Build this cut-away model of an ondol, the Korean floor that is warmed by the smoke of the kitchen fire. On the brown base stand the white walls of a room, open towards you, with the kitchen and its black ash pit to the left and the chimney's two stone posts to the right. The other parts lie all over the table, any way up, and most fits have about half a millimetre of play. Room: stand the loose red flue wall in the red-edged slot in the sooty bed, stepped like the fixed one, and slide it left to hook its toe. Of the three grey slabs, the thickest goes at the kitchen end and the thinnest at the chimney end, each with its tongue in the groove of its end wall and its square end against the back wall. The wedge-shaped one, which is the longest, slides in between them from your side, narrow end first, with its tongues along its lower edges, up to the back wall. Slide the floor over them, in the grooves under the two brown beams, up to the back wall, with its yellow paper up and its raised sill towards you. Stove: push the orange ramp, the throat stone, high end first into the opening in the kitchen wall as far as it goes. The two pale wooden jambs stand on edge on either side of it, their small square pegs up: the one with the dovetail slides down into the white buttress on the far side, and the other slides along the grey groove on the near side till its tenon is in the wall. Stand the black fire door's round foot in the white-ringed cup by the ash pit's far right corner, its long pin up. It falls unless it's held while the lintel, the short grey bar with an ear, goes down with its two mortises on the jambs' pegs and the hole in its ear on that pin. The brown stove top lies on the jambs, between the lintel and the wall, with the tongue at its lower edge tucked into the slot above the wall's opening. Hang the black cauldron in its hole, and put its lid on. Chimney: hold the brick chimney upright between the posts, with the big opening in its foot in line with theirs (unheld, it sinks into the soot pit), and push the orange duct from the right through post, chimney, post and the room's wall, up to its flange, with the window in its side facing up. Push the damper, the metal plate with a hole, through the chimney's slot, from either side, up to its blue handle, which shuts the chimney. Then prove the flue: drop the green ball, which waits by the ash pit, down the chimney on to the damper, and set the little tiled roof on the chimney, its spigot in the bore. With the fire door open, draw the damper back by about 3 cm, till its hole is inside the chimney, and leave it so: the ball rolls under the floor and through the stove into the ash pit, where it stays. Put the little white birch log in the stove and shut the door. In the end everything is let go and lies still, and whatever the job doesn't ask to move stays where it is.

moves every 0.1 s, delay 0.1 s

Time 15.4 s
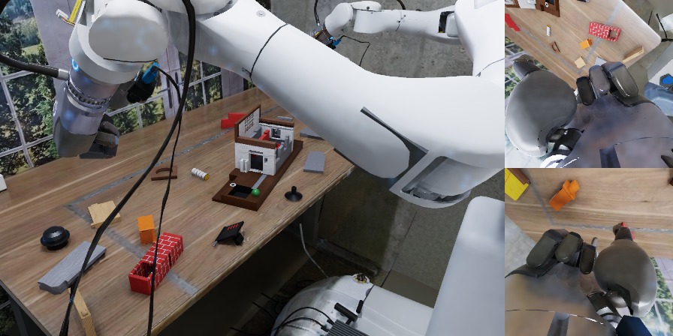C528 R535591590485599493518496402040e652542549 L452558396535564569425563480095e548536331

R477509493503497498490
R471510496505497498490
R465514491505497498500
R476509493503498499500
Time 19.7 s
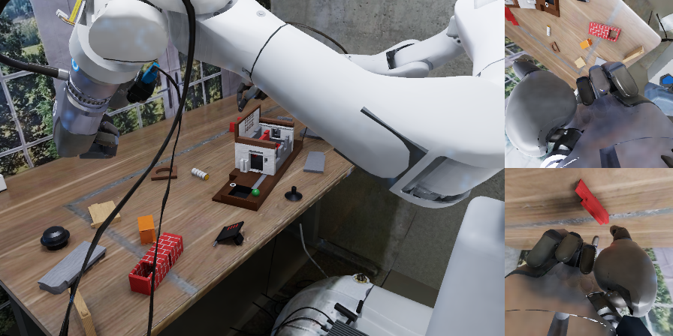C528 R494611571466594503500503400030e613563523 L452558396535564569425563480095e548536331

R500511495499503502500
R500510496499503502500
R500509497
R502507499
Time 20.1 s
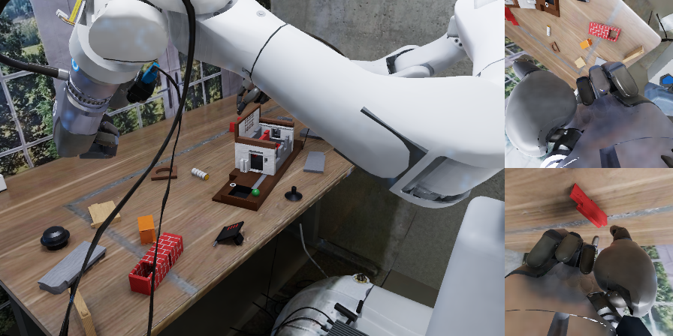C528 R494614570463593503497502400030e612565519 L452558396535564569425563480095e548536331

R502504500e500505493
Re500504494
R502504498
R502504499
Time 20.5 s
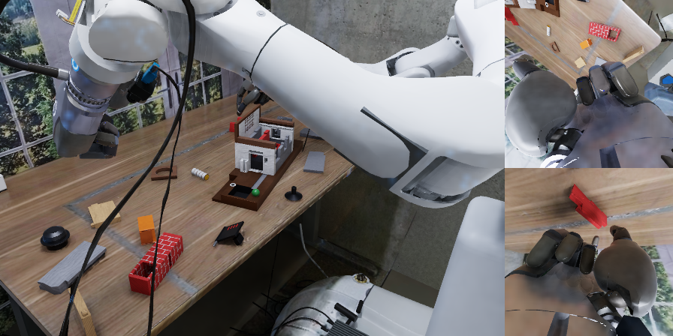C528 R494615570463593503497502400030e612566517 L452557396535564569425563480095e548536331

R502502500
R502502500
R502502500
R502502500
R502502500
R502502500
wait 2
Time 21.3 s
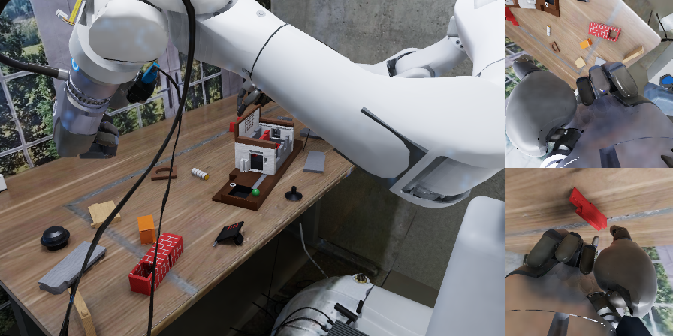C528 R494615569463593502497501400030e613567518 L452557396535564569425563480095e548536331

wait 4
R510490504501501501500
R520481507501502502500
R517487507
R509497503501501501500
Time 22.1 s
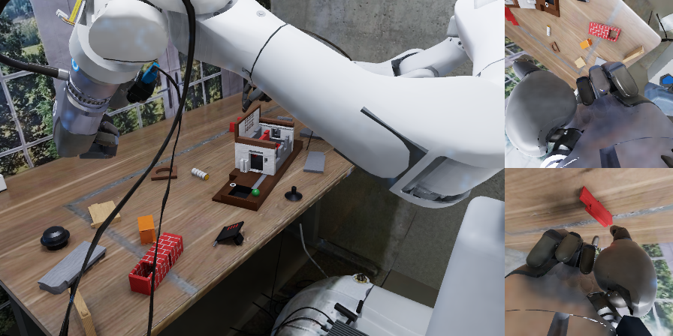C528 R499610572462592504495502400030e616568519 L452557396535564569425563480095e548536331

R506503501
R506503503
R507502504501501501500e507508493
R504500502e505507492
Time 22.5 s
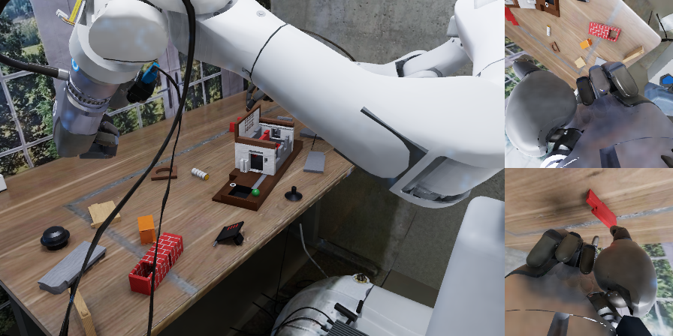C528 R502611574462592506494504400030e619569519 L452557396535564569425563480095e548536331

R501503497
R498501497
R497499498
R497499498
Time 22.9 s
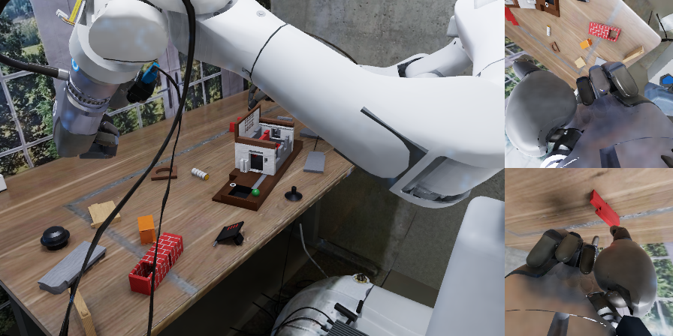C528 R503612573462592505493503400030e620570518 L452557396535564569425563480095e548536331

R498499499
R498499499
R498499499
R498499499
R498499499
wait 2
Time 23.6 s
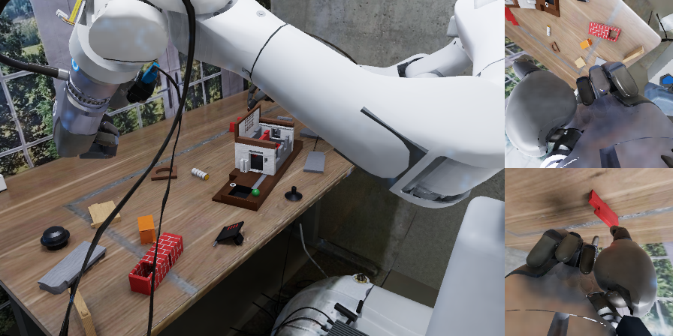C528 R502612573461592505494503400030e619571517 L452557396535564569425563480095e548536331

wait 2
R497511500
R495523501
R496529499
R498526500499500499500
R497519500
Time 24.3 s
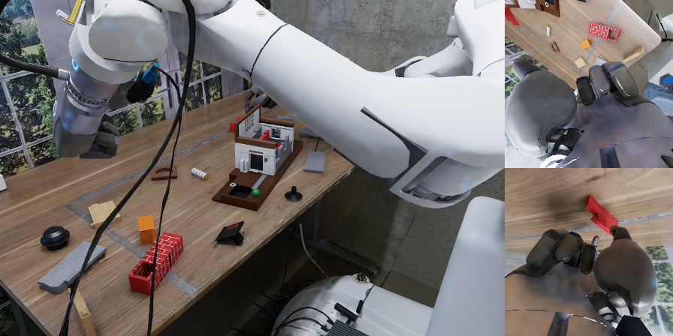C528 R500620573461592506494504400030e618572514 L452557396535564569425563480095e548536331

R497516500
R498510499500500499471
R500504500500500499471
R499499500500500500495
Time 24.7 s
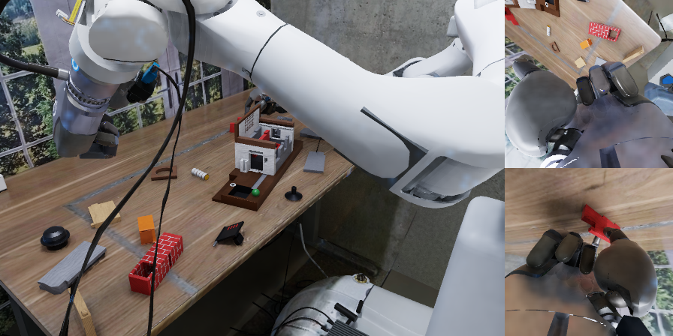C528 R499624573462592506494504400007e616572513 L452557396535564569425563480095e548536331

hold
hold
R500496500
R500493500
R501486501
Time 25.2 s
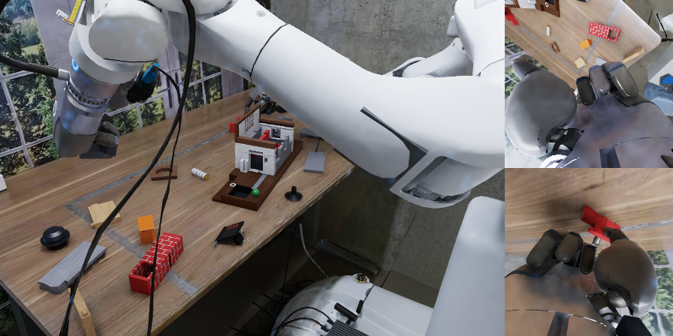C528 R499623573461592506494504400007e617571514 L452557396535564569425563480095e548536331

R502481502
R502472502
R502466500
R500475501
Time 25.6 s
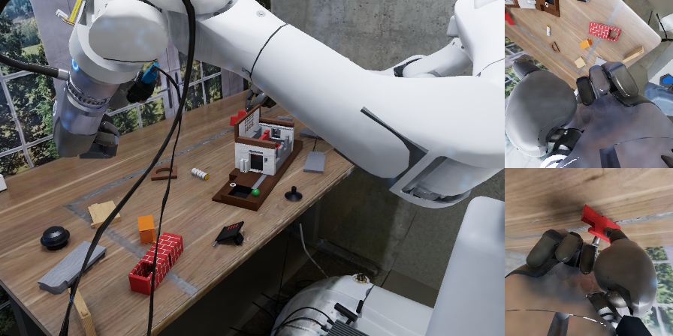C528 R500614573462592505494503400007e617570516 L452557396535564569425563480095e548536331

R499489501
hold
R502501501
R502501500
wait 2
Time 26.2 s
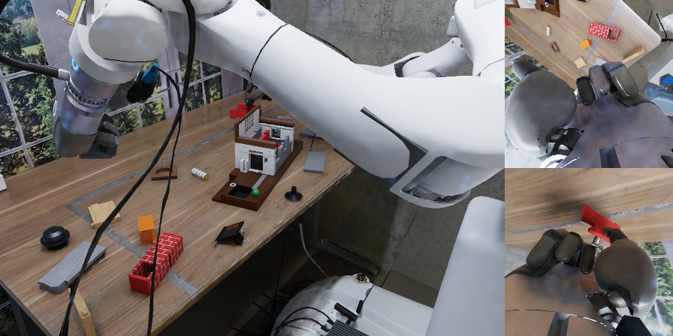C528 R500611573461592506494504400007e618570518 L452557396535564569425563480095e548536331

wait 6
R501490500496499507496
R501479499492499513496
R505476501490500516496
R506478499490500517496
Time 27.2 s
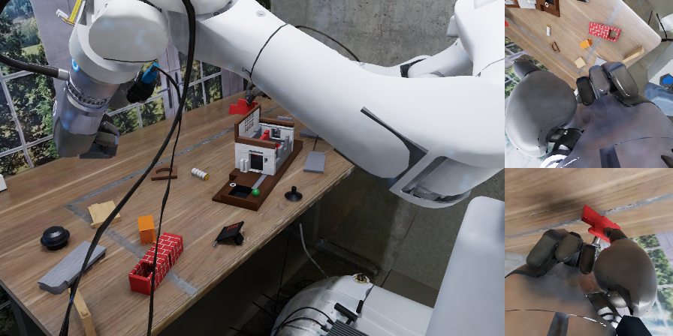C528 R500605571449586497496494400007e624573517 L452557396535564569425563480095e548536332

R508484500491501515496 L506500514503500499500
R508489499492501512496 L511499528505501498500
R506490497493500511496 L515499536506502499500e500506502
R503493499496500507496 L509499523504501500500e501503501
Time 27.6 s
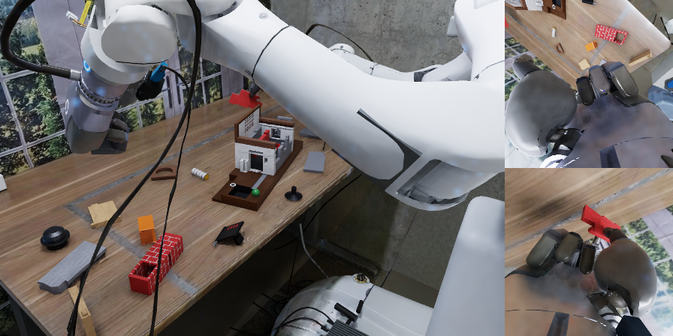C528 R502599570434574488498482402007e631577513 L455557404536559572426565484095e548538332

R504494499496500507496 L511500522504502499500
R503490496494500510496 L513500528506502499500
R505490496493500511496 L516499536507503499500
R505494499496501507496 L510499523504502500500
